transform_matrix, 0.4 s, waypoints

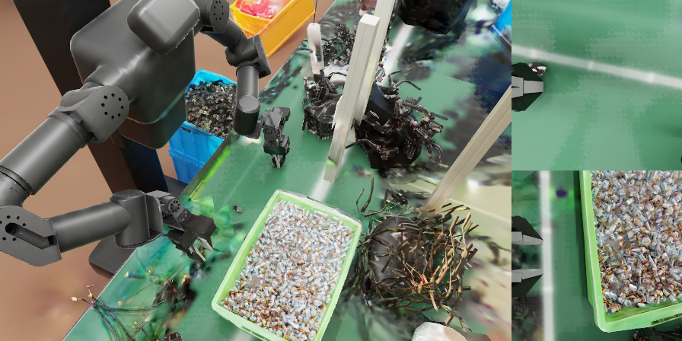R 258 -269 133, 43 0 -90, -9 -99 -5, 29. L 297 198 16, 15 2 -99, 98 13 15, 0. Camera 592 -646 1133, -25 55 -79, 91 42 0
right matrix: 0.897 -0.091 0.432 0.258 -0.103 -0.995 0.005 -0.269 0.430 -0.048 -0.902 0.133; gripper: 0.029
left matrix: -0.134 0.979 0.153 0.297 0.991 0.133 0.017 0.198 -0.003 0.154 -0.988 0.016; gripper: 0.000

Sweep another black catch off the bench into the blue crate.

right matrix: 0.897 -0.090 0.433 0.258 -0.103 -0.995 0.005 -0.269 0.430 -0.049 -0.901 0.133
left matrix: -0.003 0.988 0.152 0.270 1.000 0.002 0.009 0.191 0.008 0.152 -0.988 0.016
